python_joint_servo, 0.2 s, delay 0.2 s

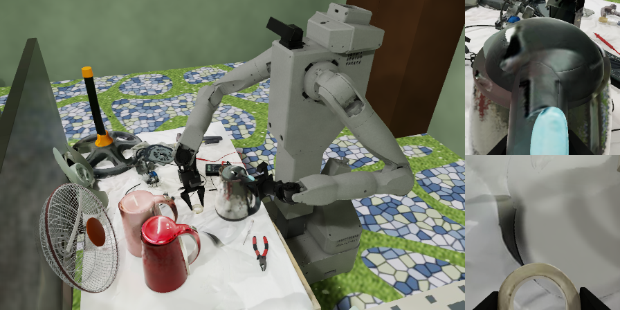R joints -58 -22 82 79 -32 -25 43, 562 178 119, -8 70 -71, 99 11 0, 47. L joints -37 29 13 -128 19 12 52, 341 195 195, 50 -83 -26, -85 -52 2, 30. Camera 793 1271 1131, -27 -78 -56, -94 33 0
right.servo_j([-1.016, -0.385, 1.431, 1.381, -0.561, -0.438, 0.742])
right.gripper.move(0.047)
left.servo_j([-0.651, 0.505, 0.224, -2.237, 0.340, 0.209, 0.912])
left.gripper.move(0.030)

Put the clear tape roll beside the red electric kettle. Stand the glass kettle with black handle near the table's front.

right.servo_j([-1.002, -0.232, 1.474, 1.188, -0.529, -0.353, 0.760])
right.gripper.move(0.002)
left.gripper.move(0.000)
